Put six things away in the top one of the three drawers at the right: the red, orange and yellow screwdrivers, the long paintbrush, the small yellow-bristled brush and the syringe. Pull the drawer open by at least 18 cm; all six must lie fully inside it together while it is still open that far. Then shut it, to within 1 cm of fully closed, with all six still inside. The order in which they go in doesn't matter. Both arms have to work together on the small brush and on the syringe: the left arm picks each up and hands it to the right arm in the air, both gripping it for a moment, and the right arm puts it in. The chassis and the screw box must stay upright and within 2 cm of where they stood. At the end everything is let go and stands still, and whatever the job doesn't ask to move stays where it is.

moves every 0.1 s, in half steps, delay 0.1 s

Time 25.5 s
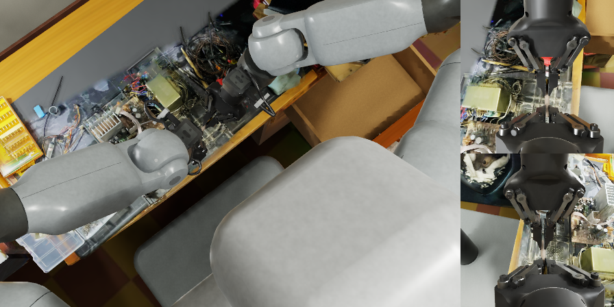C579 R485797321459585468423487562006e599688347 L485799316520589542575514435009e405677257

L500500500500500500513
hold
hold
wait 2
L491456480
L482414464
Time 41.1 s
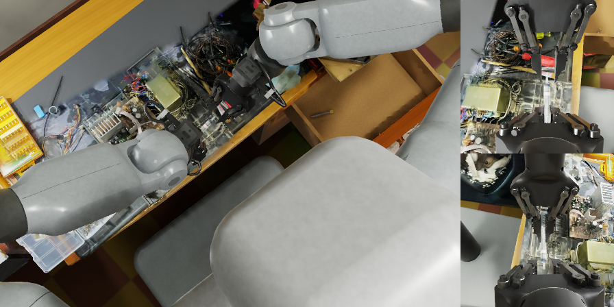C579 R489792324459585468423486562022e604685344 L485799316520589542575514435010e404677257

R495512497
R495512497
R496512495
R498512496
R498510496
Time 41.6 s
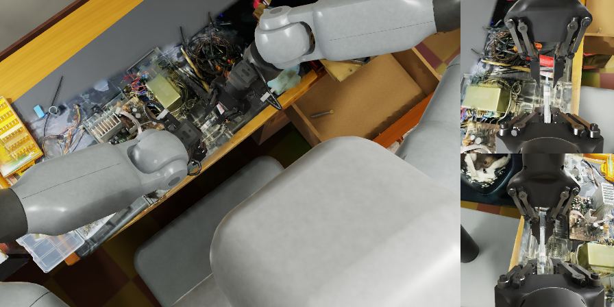C579 R488794323459585468423486562022e602686345 L485799316520589542575514435010e404677257

R497510498
R498510496
R498510496
R498510496
R497512498
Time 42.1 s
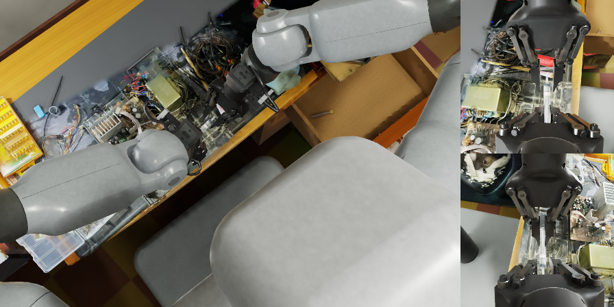C579 R487795322459585468423486562022e601687346 L485799316520589542575514435010e404677257

R499512497
R498510496
R498508496
R498506499500500500478
R502506501500502500478
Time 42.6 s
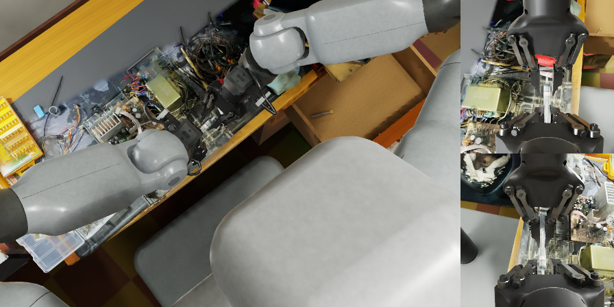C579 R486797322459585468423486562014e599688347 L485799316520589542575514435010e404677257

R502504501500502500487
R502502501500500500491
R502502501500500500491
R502502501500500500491
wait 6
L500500500500500500522
L500500500500500500522
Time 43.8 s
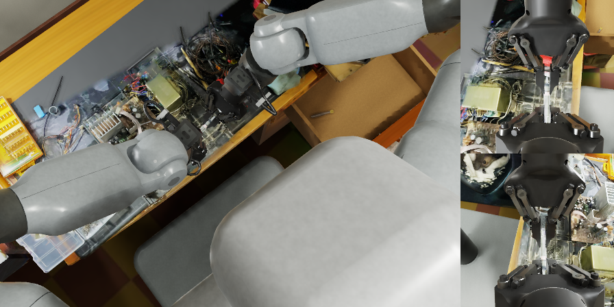C579 R486797322459585468423486562010e599688347 L485799316520589542575514435013e404677257

L500500500500500500518
L500502500500500500505
hold
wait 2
L491458480
L483414462
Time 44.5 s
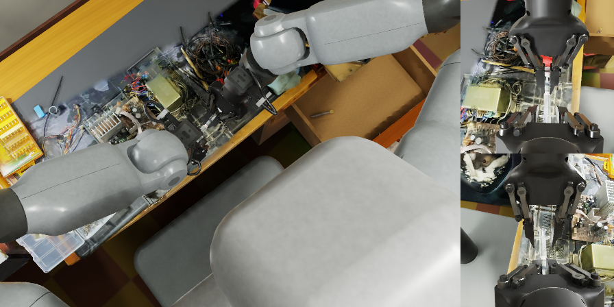C579 R486798322459585468423486562010e599688347 L485798315520589542575513435031e404676257

L488432477e492428479
L500476493e507460504
L496500495
hold
hold
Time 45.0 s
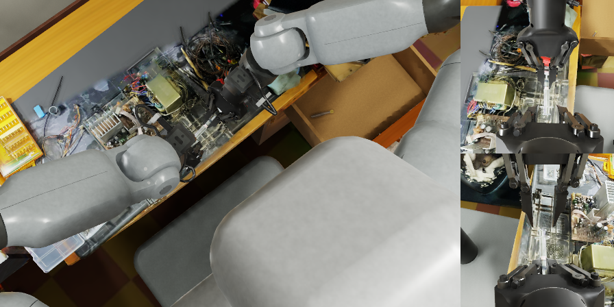C579 R486797322459585468423486562010e599688347 L483788311520588542575514435031e401664249

hold
L475498499501496503500e494490490
L411492493500490507500e478462454
L334480482501484510500e463430406
L282464463504478509500e459410359
L276450438506474506500e466410326
L305444416507472500500e482428312
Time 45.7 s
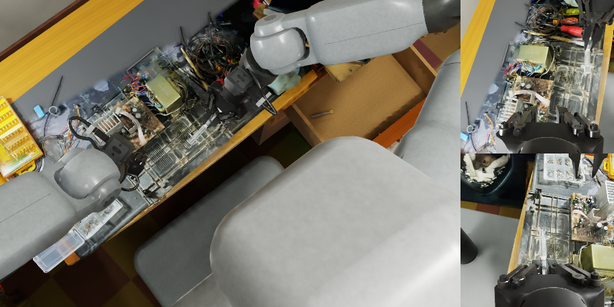C579 R486797322459585468423486562010e599688347 L449783306510588545581519445031e396653231

L357446412508474491500e497456314
L411456419508480486500e506484334
L453468439510488487500e511502372
L484482465508494491500e509508422
L496494488503496495500e504504470
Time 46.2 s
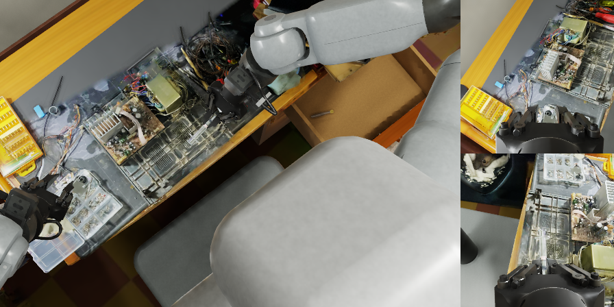C579 R486797322459585468423486562010e600688347 L422772287510584554591514461031e395644191

hold
hold
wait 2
R516508500496504500491e510500494
R558526500485512498491e542500476
R619550503473524495491e581496450
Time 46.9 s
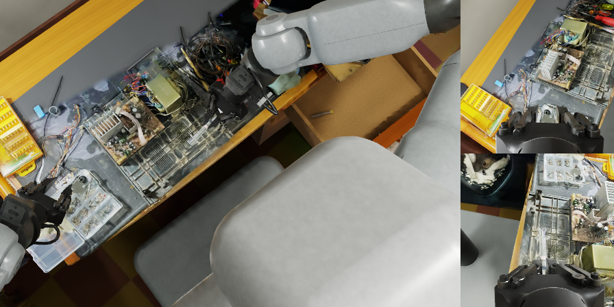C579 R489798321457583465425489565010e605686343 L422771287511583554592513462031e395645188

R678564511466536491491e610482426
R722562514464546490491e619460406
R751546517469550489491e614434395
R761526516479548488491e595412396
R748504513487544487491e570404407
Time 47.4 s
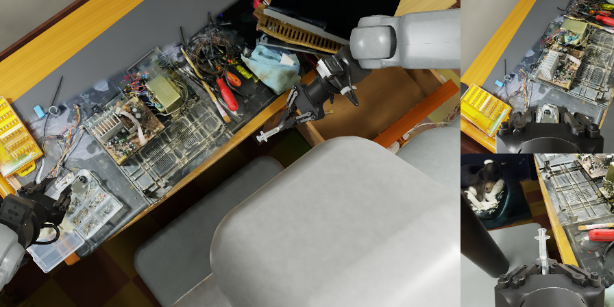C579 R538808322446574460452512587010e626678325 L422771287511583554592513462031e395645188

R704490510494534487491e545414424
R635488508499520490491e523442453
R560492501500508496491e508474479
R518498501
hold
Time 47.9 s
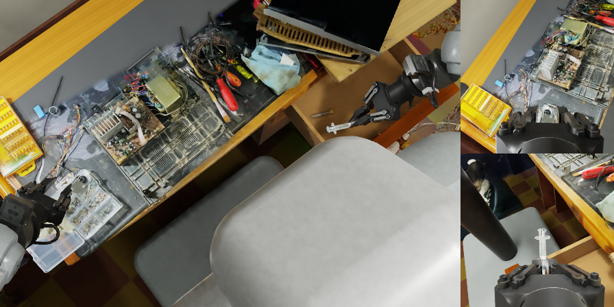C579 R566806324444576467467517593010e634666314 L422771287511583554592513462031e395645188

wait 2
R505514508e497508510
R514552527505502496491e483528532
R521600547510504492491e468556558
R520638552513502489491e454586573
R519660546515500490491e444610571
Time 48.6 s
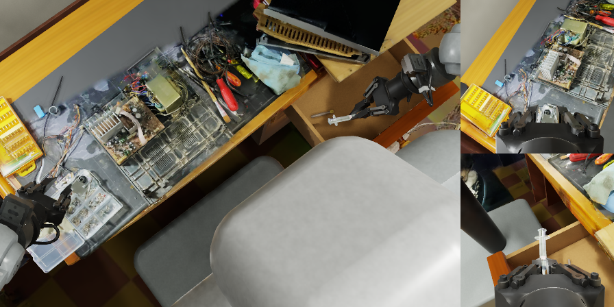C579 R570823335446581476471510595010e629675321 L422771287511583554592513462031e395645188

R511666528512498491491e440622557
R504654512511498493491e442618542
R493622500511498497491e451600524
R496580488505496499491e468566511
R497536486e486530503
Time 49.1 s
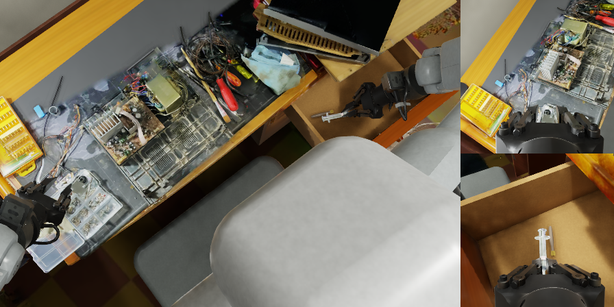C579 R572855340450585485471500596010e618696331 L422771287511583554592513462031e395645188

R499510495
hold
hold
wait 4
R498500499500500500514
R498500499500500500513
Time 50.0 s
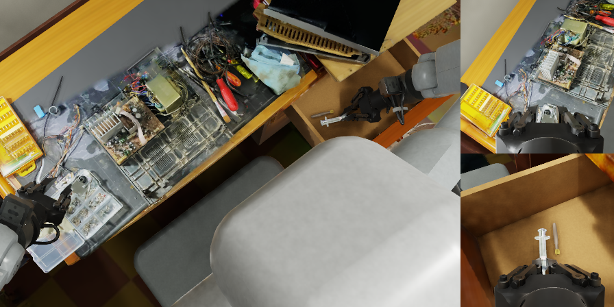C579 R572856340450585485471500596011e617700332 L422771287511583554592513462031e395645188

R500500500500500500511
R500500500
hold
R498500499
R500500500
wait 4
R500498500499502497500e502496501
R495486501498506496500e507484500
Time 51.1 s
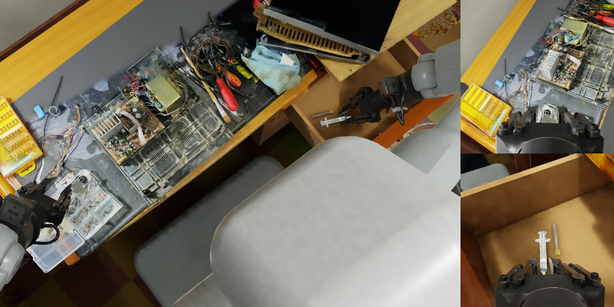C579 R572856340451586485471500596022e617699332 L422771287511583554592513462031e395645188

R488468504499512495500e514466499
R486454503498516492500e522448494
R481436493493518491500e528438489
R476422481490522489500e535428481
R469410465488524488500e538424471
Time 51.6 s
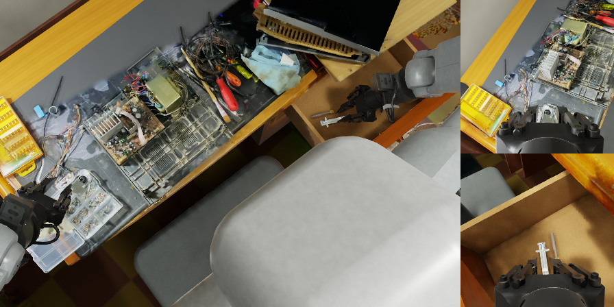C579 R568847338455588487483506598022e621689330 L422771287511583554592513462031e395645188

R461400444485524491500e541424462
R456390429481522493500e542428453
R457388412479518492500e543434444
R452386404480516495500e542444437
R445388402479514499500e539454435
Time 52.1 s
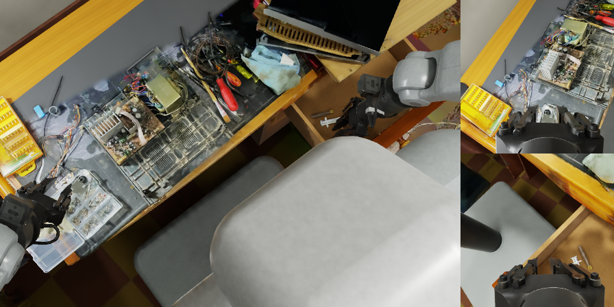C579 R558819317462590478505525597022e631672319 L422771287511583554592513462031e395645188

R451398403482512499500e534464439
R458414414484508500500e528474445
R468432432487504502500e521484457
R481458461493504500500e512490472
R494482483e505496487
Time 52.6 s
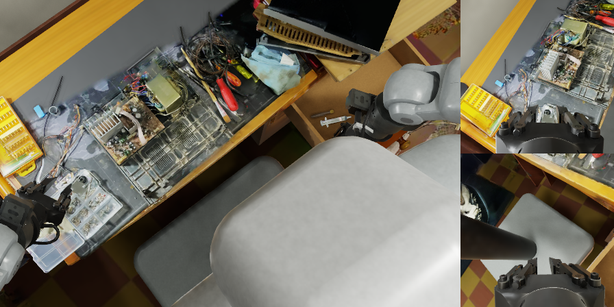C579 R548800298461587469511537592022e637665308 L422771287511583554592513462031e395645188

R500496496
hold
hold
hold
R496500502e498502503
R477502514501504503500e495510513
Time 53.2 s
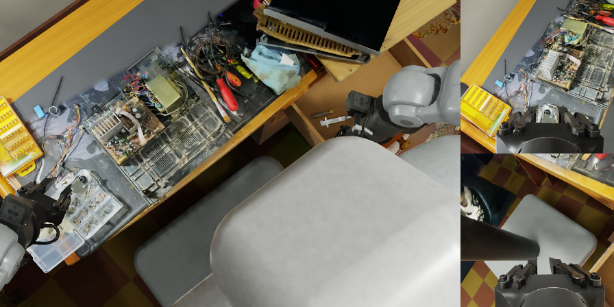C579 R548800298461587469512538592022e637666308 L422771287511583554592513462031e395645188

R451506531505508508500e488522528
R428510546507512511500e482532543
R412510554507514511500e474540555
R398512565507518511500e464546565
R386510574509520512500e453550575
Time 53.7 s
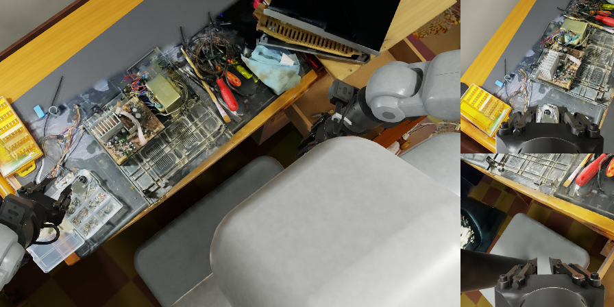C579 R531802311450585481522534591022e632673317 L422771287511583554592513462031e395645188

R382512576508524510500e441550579
R383512575506526506500e431552580
R386512570505528503500e419546582
R390510574507528500500e407540582
R401510564506526494500e400534578
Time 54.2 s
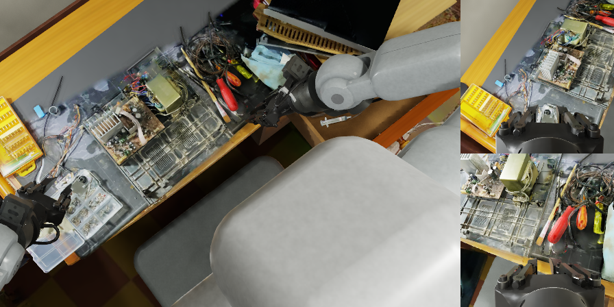C579 R504806332446584501547529584022e615684335 L422771287511583554592513462031e395645188

R414512554504526489500e394528572
R427512540504526486500e390520563
R440510530503524483500e388514554
R454508519502522480500e391506547
R463502511503520479500e396502538
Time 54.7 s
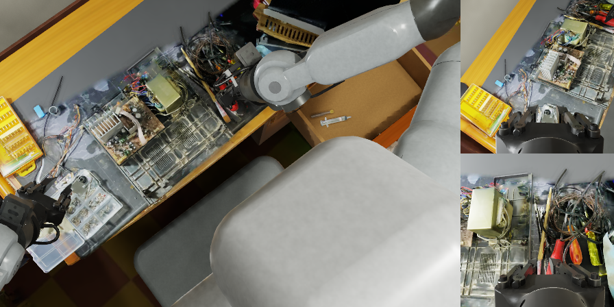C579 R492809343460590515569519569022e593688349 L422771287511583554592513462031e395645188

R474498501503516479500e404498529
R481496496502512480500e418494521
R489494496500508484500e432492516
R490494497502506489500e450494510
R493496500502504492500e466498506
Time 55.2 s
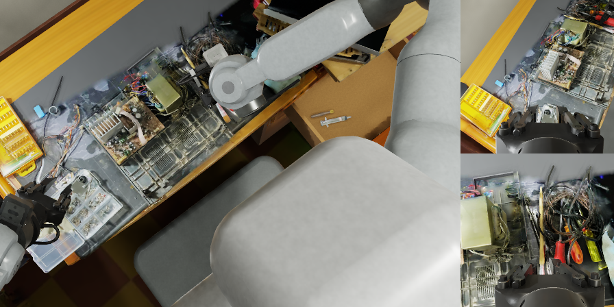C579 R489809343480596521581504559022e574688355 L422771287511583554592513462031e395645188

R495500497e483500501
R493498500
R496498500
R496498500
R496498500
hold
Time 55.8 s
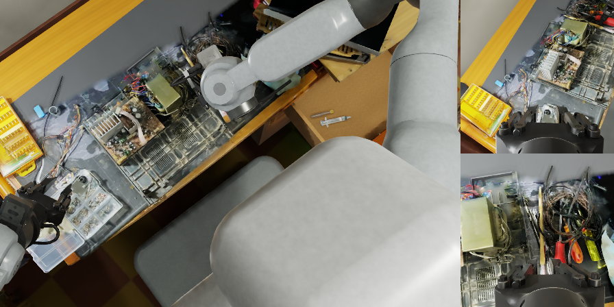C579 R488809343483596521581502558022e570687356 L422771287511583554592513462031e395645188

hold
hold
R498512503
R497524505
R497532505
R501534503
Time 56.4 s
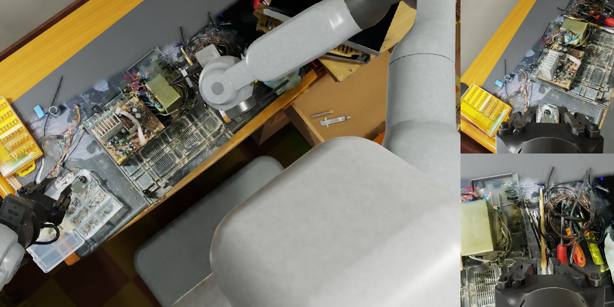C579 R487811344482596522581502558022e569688356 L422771287511583554592513462031e395645188

R501532503
R501528503
R502516501500500500478
R503506499500500500478
R502504497500498500487
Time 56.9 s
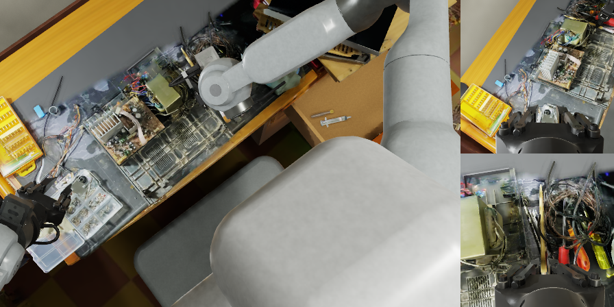C579 R487817345483596522582502558010e567691356 L422771287511583554592513462031e395645188

R502504497500498500491
R502502497500500500491
R502502497500500500491
R505492491
R507480488
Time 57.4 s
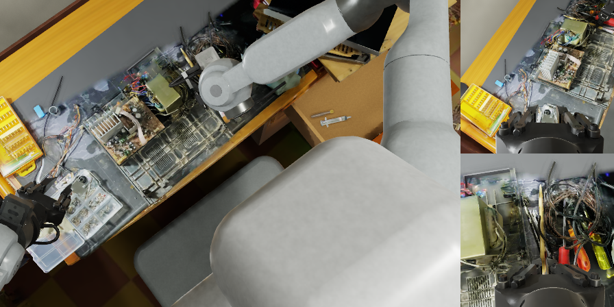C579 R487816344482596522581502559010e568690356 L422771287511583554592513462031e395645188

R507472492
R507470497
R505468496
R506468494
R504468493
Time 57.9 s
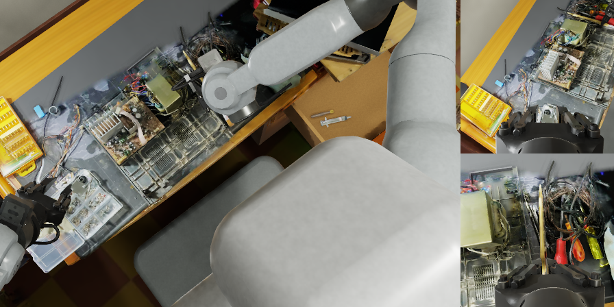C579 R490810342483596521581501559010e570688356 L422771287511583554592513462031e395645188

R504468493
R500480500
R498490503
R500496504
R500496504
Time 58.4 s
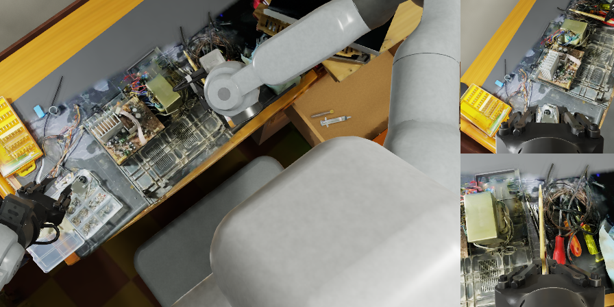C579 R490806340482596522581502559010e572686356 L422771287511583554592513462031e395645188

R500496504
R500496504
R499498502
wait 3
R499500502e505500499
R497500505500498504491e515500498
R496502511501494510491e528502496
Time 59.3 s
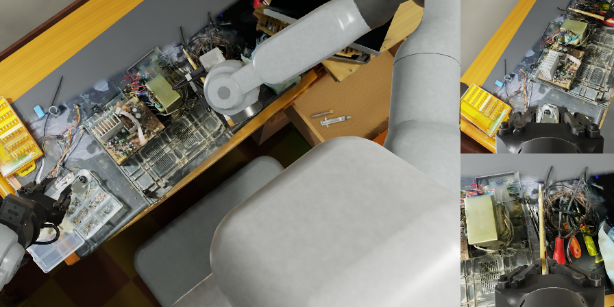C579 R489806341481596522581503559010e574686355 L422771287511583554592513462031e395645188

R498504515502490513491e542504492
R502506515502488513491e551506489
R506504517502488515491e560506485
R510500518504484516491e571504479
R521500515502482515491e578502474
